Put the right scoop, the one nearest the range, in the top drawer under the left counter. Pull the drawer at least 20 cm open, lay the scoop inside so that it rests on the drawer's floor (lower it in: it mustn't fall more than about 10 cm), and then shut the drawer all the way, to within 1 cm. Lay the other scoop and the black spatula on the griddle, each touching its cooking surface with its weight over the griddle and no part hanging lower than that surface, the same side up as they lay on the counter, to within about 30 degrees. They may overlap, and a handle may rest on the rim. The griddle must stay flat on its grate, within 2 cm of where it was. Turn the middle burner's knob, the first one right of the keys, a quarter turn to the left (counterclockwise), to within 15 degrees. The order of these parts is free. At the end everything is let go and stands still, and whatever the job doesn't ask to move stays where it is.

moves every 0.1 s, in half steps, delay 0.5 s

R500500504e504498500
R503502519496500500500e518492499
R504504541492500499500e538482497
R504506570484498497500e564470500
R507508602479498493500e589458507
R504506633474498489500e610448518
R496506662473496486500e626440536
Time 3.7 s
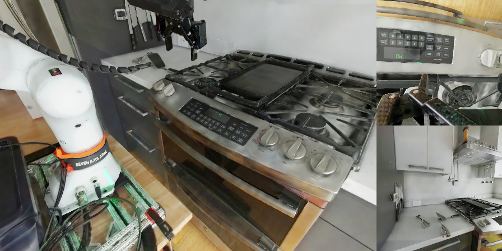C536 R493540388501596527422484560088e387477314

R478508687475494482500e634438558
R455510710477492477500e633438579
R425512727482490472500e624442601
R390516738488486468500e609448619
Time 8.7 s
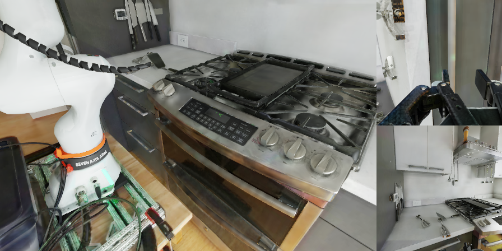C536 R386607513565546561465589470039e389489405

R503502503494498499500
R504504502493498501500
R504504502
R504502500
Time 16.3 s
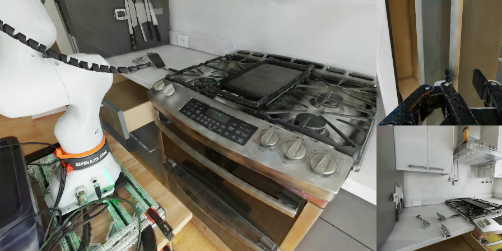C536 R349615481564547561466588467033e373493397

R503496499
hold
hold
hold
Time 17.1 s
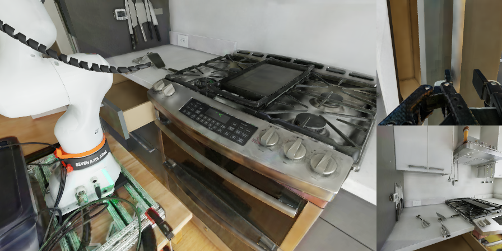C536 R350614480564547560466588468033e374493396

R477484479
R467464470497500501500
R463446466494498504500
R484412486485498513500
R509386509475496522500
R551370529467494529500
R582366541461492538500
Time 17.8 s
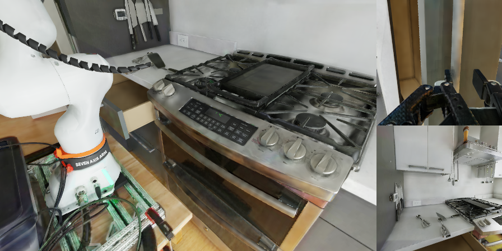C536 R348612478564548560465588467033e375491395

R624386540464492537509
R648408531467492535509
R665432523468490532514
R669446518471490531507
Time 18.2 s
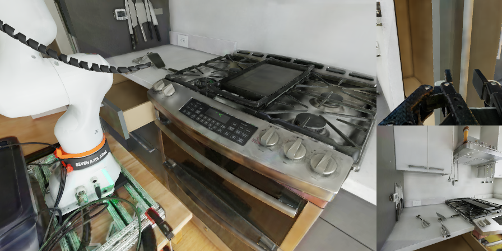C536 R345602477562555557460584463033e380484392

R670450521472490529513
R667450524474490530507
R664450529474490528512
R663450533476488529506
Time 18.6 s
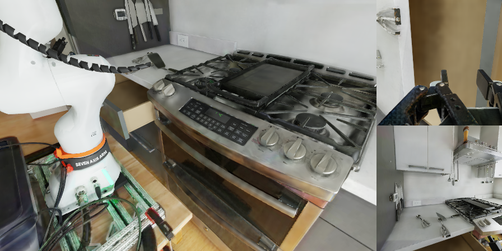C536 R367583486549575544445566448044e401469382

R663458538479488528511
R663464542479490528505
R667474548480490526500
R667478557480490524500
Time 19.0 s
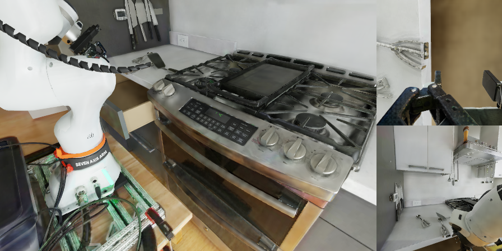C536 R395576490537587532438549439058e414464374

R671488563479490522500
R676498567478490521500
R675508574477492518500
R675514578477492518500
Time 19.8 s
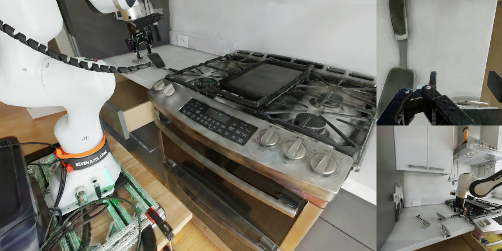C536 R448567496510599511431515429068e425465377

R536592547493494501500
R518594539496494500500
R511580535
R512566536503494497500
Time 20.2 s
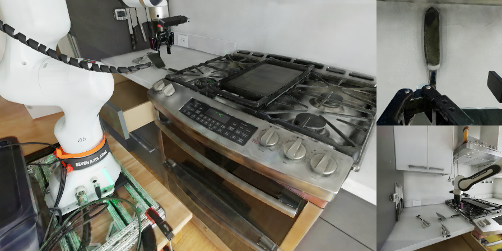C536 R469571501501600502431502428068e429470390

R513550534505496498500
R515540531505496498500
R514526528505496498500
R512518527505496498500
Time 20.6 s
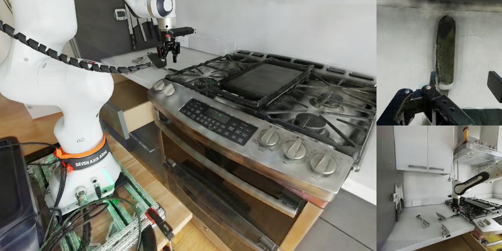C536 R472585502499600497431498427068e431476399

R512512527507496499500
R510508526507496499500
R510508526505496498500
R511508525505494498500
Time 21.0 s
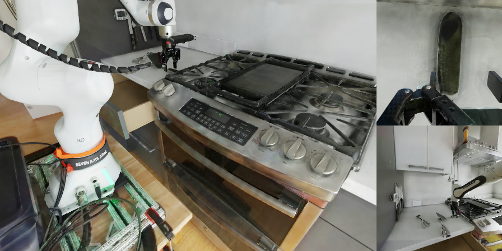C536 R472591503500600497431497427068e431478402

R510508522504496500500
R507508518
R507504514
R503500508
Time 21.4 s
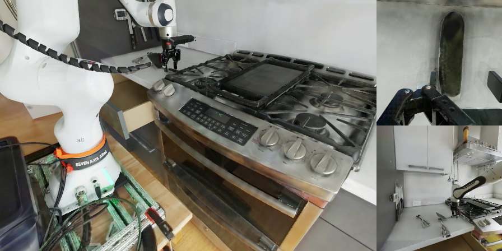C536 R472591504500600498431498427068e431479402

R500498504
hold
hold
R500498496
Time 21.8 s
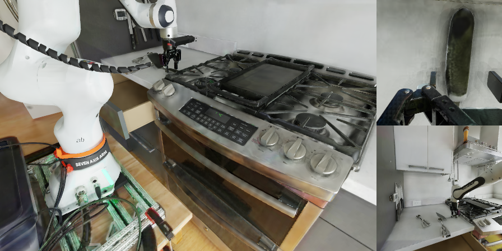C536 R473592506500600500433500426068e431480403

R500500496
R498500495
R498500495
R498500495
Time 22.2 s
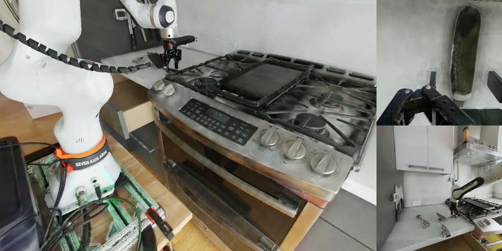C536 R474592507500600500433500426068e432480404

R498500495
R498500495
R498500495
R498500495
R498500495
R498500495
R498500495
R499498497
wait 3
R499498497501500498460
R499498497501500498460
R499498497501500498460
R500498500501500498460
R500498500501500498460
R500500500501500498463
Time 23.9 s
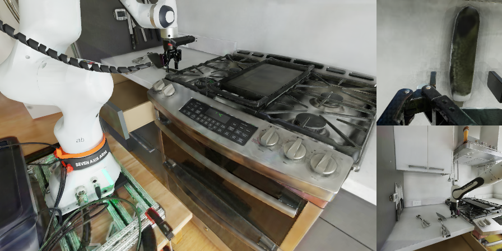C536 R474592507500600500433500426066e432480404

R500500500501500498469
R500500500501500498469
R501500503501500498469
R500482500
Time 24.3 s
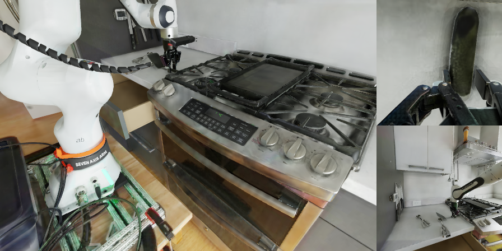C536 R473592506500600500433500426031e432480404

R498466499
R495422491
R492386483
R509368456496512498490
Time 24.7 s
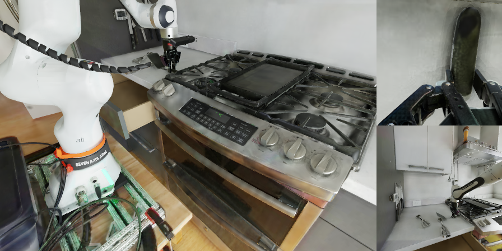C536 R473592506500600500433499426031e432480403

R525362434496522500490
R561384402496538500490
R586410376496548500490
R608436360496556500490
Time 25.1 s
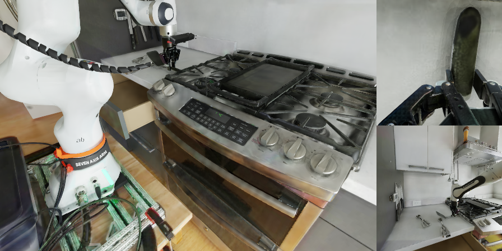C536 R472585506500600501433501425031e431477400

R615450354497560501490
R623460358497562501490
R626466364497564501490
R631474372497564501490
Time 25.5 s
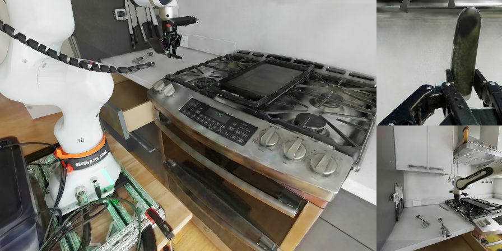C536 R479567497501600501423501436031e431471390

R635478379497564501490
R642484384496564500490
R645488387496564500490
R648490393495566502490
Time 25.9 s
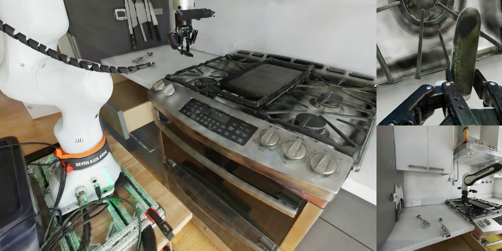C536 R498560476501600501408501462031e434466379

R652492399497566503490
R660492407497566503490
R665494414497566503490
R669496416497566503490
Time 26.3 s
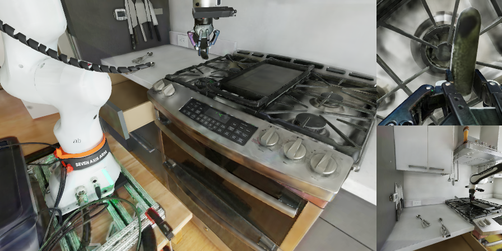C536 R519558458501600501400501493031e437465373

R672498419495564502490
R662502427495560502490
R651504436495554502490
R623516456495542502490
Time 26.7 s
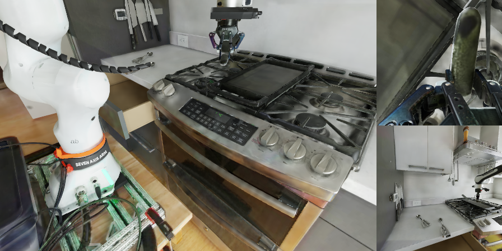C536 R541557439500600501403500526031e443466374

R601524470495534502490
R567546493495520502490
R541560505495512502490
R527568514497506503490
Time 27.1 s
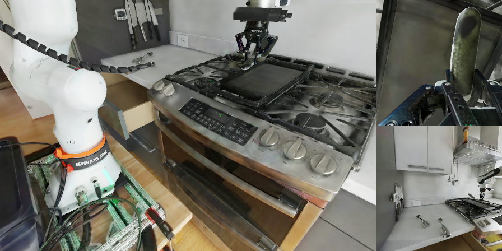C536 R562558424500600502416499554031e451471379

R523570517
R521558516
R518548513
R517538510
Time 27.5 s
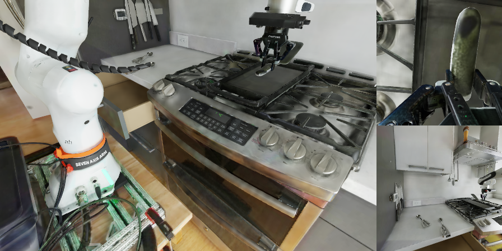C536 R572563418500600500424500565031e458477384

R516532509
R516522509
R515514511
R515510511
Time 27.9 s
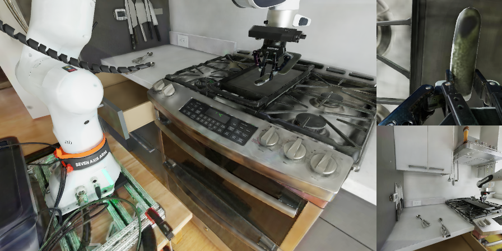C536 R573571419499600498424500565031e460480387

R515508511
R515508511503500499516
R515508511503500499516
R514506508503500499516
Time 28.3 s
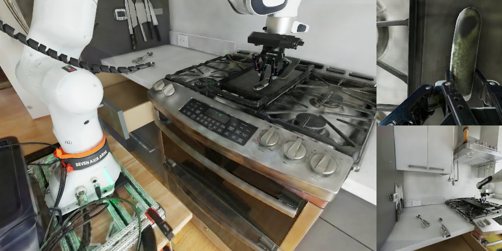C536 R573575419499600498425500566031e461481388

R513504506501500498509
R509502504
R507500503
R504500502
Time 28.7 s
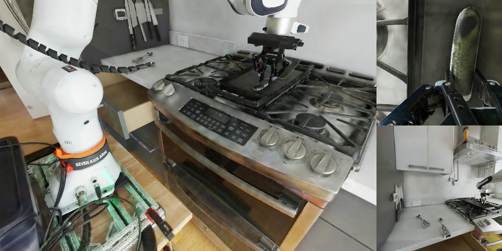C536 R573576420499600499425500566037e461481388

hold
hold
hold
hold
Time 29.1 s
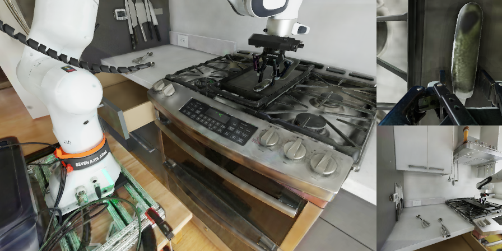C536 R574576420500600500425500566047e462482388

R498482499
R498464499
R493428501
R485396500
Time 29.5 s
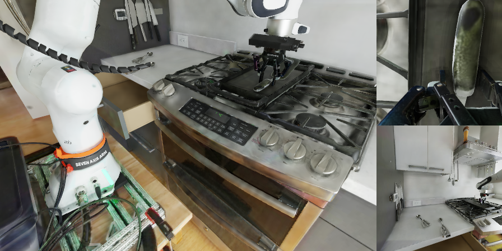C536 R575576421500600500425501566047e462482388

R458392510
R435398517
R391434539497504503508
R356466558494506504508
R325492573494506504511
R308504577496508505505
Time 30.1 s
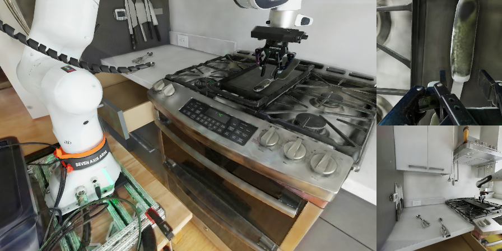C536 R576566423501600501424500565047e461480387

R306508576497506501510
R306508571500506500506
R307508569500506500511
R310508568501506498505
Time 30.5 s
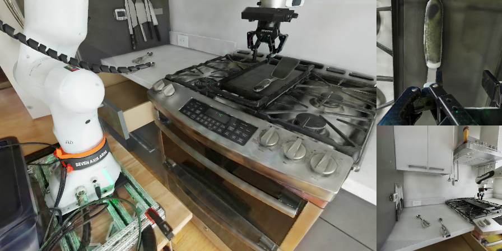C536 R562558433500600500424500566055e453474384

R312510567501506498509
R317512567501506498505
R319514566501506498511
R324514566499506497507
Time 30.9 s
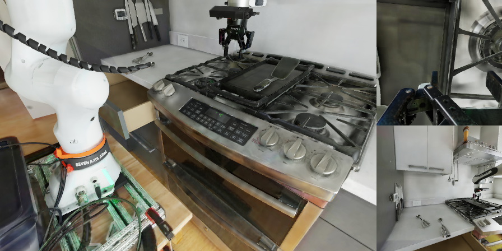C536 R537558448499600499426500567066e443468379

R327516565499506497507
R328518566500506496500
R331520565500506496500
R334522564498506495500
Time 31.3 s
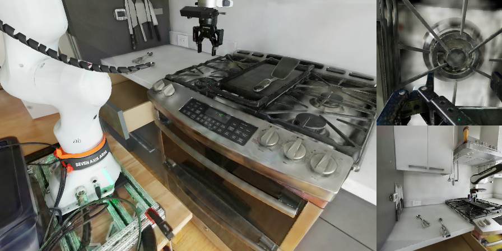C536 R511559463498600500427499568076e436465374

R335522565498506495500
R339526566498506495500
R344530570498506495500
R346532576498508495500
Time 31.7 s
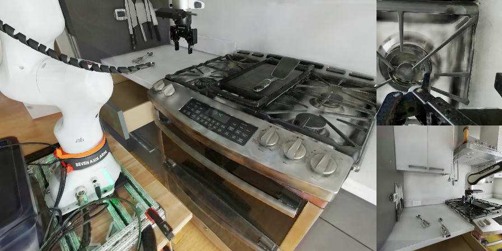C536 R485560477498600500428498570083e432464374

R347530583498508495500
R345530588497508497500
R348530590497508497500
R353532590499508497500
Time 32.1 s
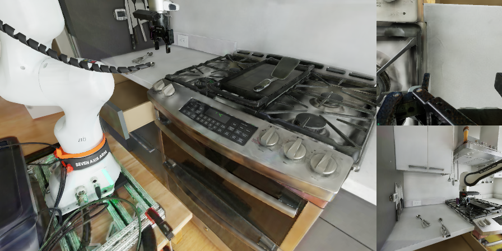C536 R459563488498600500429498571083e427465377

R374542577497508497500
R391550567496506498500
R426570548496506498500
R453584532
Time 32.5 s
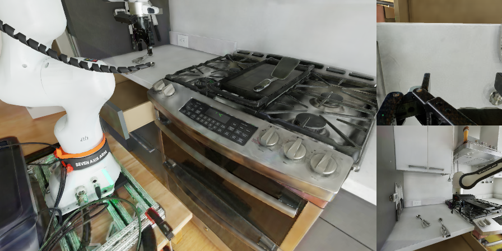C536 R435566500499600500430499572083e423467385

R478590519
R490590509
R492576503
R493562497
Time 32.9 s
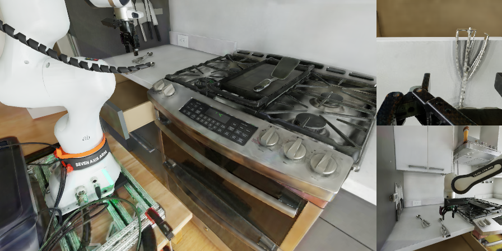C536 R417572511499600500431499573083e418473394

R492546492
R493536490
R492522488
R493512486
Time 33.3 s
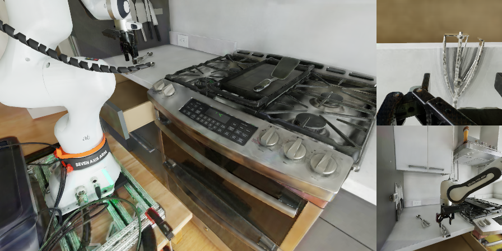C536 R415586514499600499432500573083e416477401

R493506486
R493504486
R493504486
R493504486
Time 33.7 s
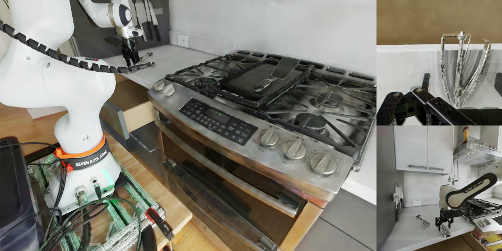C536 R415592515500600499432501573083e416479404

R493504486
R493500486
R494498489
R497494492
R501492494
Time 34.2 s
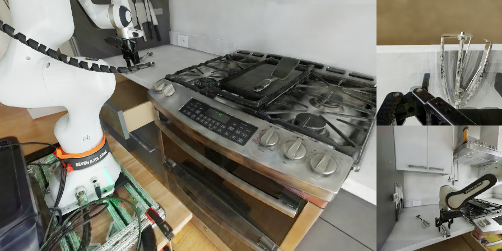C536 R415592514500600499432501574083e416480404

R502494496
R503498499
hold
R504502502
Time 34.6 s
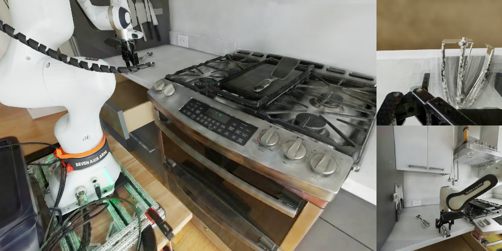C536 R414593513500600499433501574083e415479404

R504502502
R503502503
hold
hold
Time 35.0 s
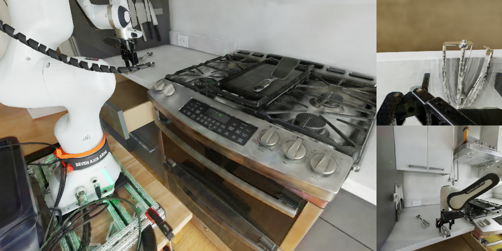C536 R414592512499600499433500574083e415478403

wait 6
R501502503500500500460
R501502503500500500460
R501502503500500500460
R501502503500500500460
R501502503500500500460
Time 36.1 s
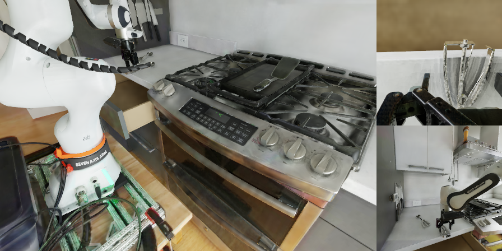C536 R414592512500600499433500574083e415478403

R501500503500500500460
R501500503500500500460
R501500503500500500460
R501484503
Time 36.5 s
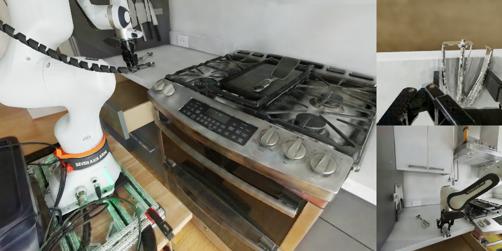C536 R415592512500600499433501574056e415479403

R499466502
R499434502501498498490
R497404497500496500490
R491396481497478497490
